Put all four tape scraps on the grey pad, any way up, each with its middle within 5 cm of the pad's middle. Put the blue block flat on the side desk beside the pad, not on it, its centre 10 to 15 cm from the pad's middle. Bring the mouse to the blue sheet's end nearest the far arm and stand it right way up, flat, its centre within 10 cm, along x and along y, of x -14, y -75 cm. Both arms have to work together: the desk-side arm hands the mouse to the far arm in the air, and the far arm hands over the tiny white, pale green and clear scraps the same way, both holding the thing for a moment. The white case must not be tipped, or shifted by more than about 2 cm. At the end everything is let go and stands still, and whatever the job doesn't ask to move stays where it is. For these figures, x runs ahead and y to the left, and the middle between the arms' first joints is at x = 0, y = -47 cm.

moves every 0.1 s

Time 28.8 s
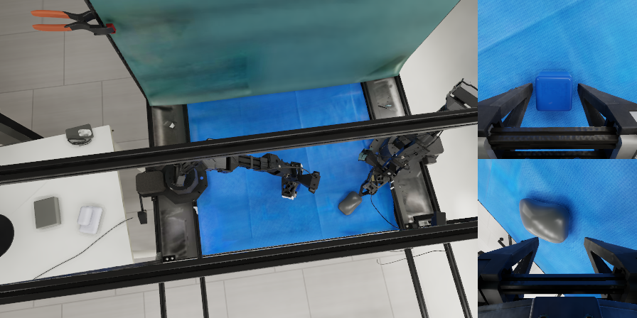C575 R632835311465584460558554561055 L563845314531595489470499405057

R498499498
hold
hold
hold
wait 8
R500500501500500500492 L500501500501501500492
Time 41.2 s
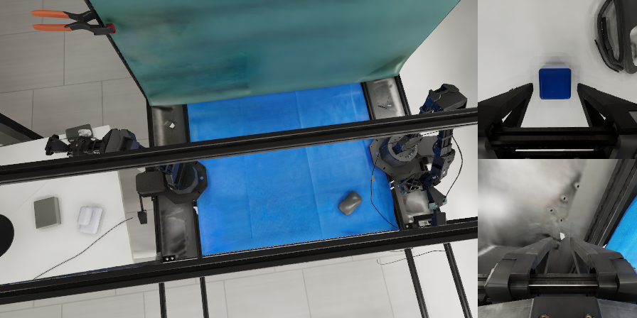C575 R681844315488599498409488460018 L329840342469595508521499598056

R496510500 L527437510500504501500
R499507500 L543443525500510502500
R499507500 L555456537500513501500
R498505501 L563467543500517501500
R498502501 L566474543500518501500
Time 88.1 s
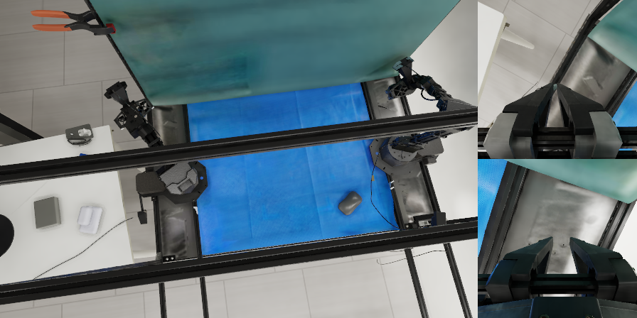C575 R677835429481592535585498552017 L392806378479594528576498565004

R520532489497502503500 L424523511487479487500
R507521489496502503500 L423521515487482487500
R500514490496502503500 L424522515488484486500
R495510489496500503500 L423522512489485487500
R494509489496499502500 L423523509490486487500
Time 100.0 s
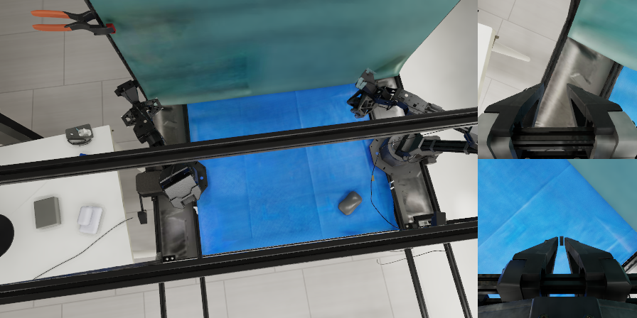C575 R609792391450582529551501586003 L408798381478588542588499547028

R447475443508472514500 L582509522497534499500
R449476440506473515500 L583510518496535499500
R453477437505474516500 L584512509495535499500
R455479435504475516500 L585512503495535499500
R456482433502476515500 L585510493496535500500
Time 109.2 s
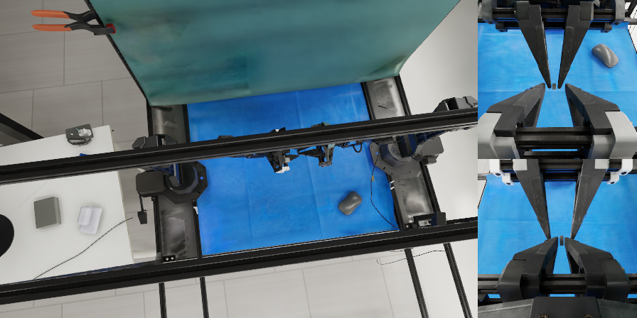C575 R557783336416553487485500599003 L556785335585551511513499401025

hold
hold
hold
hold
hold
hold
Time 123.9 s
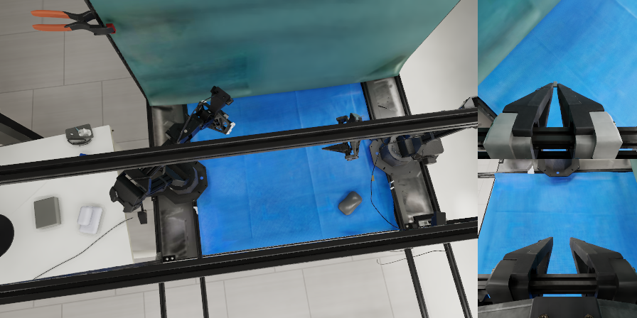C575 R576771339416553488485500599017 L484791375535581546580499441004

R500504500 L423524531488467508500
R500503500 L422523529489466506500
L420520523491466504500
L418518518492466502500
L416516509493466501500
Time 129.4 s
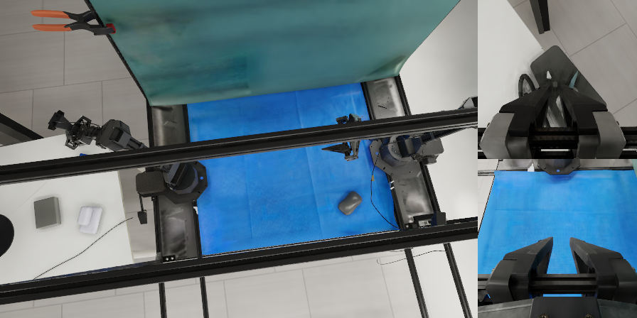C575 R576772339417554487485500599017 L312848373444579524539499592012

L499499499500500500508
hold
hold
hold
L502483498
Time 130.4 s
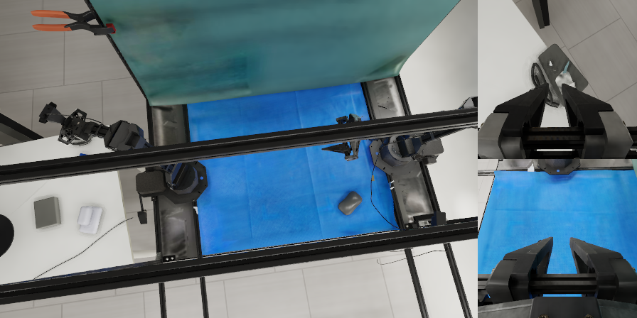C575 R576772339417554487485500599017 L321823369450584522540499592016

L544485494492503484500
L536494498494503486500
L522501500496502492500
L511505500498501495500
L506506501499500497500
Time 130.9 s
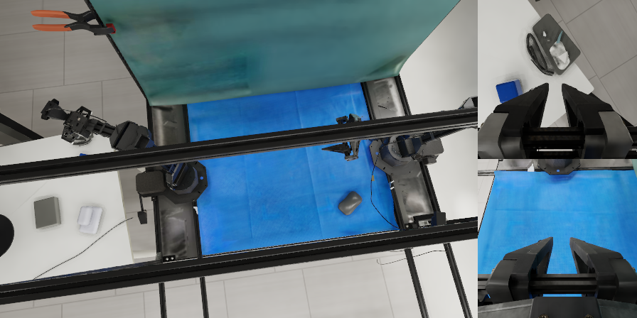C575 R576772339417554487485500599017 L331818368462591518542499591016

L505507501
L504506502
L504507502
L503506502
L503506501
L502506500
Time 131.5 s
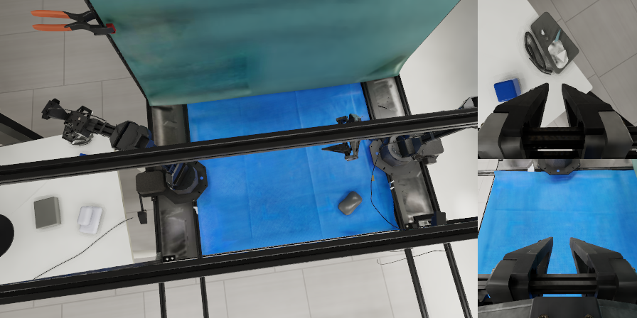C575 R576772339417554487485500599017 L332818368463591518542499591016

L501505500
L501504500
L501504500
L501503500
hold
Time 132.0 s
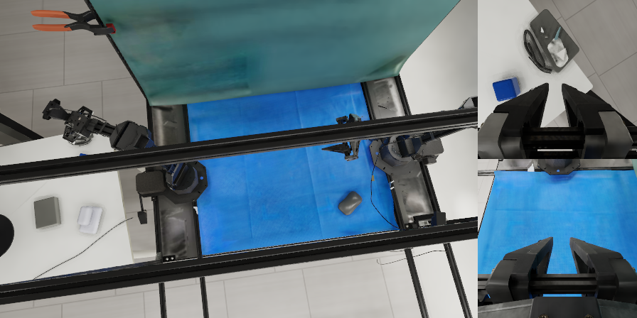C575 R576772339417554487485500599017 L332819368464591518542499591016

hold
hold
hold
hold
hold
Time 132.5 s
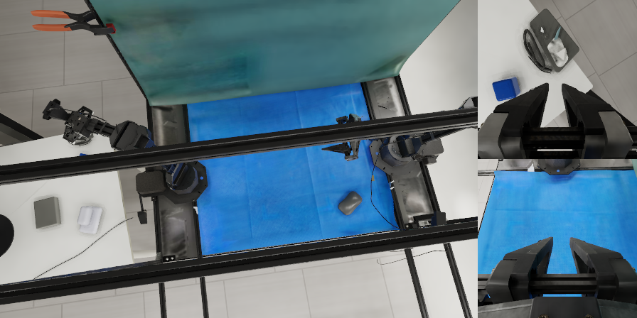C575 R576772339417554487485500599017 L332819368464591518542499591016

hold
hold
hold
hold
hold
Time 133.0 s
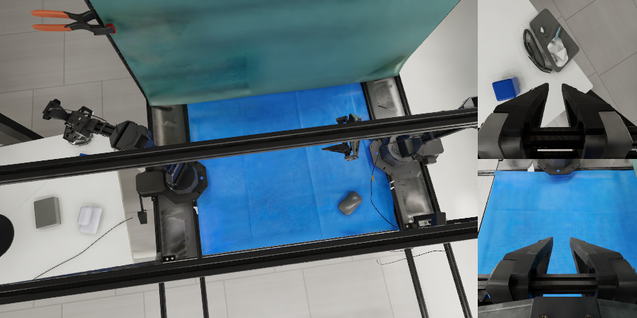C575 R576772339416554487485500599017 L332820368464591518542499591016

hold
hold
hold
hold
hold
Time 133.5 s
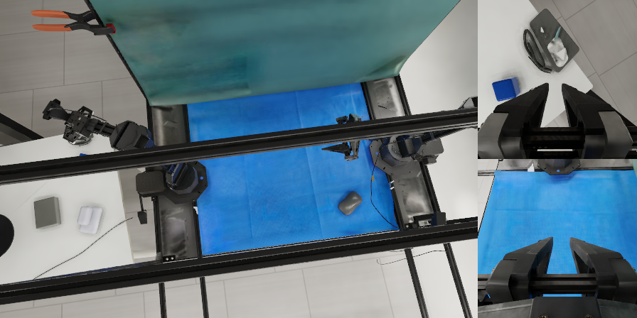C575 R576772339416554487485500599017 L332820368464591518542499591016

done
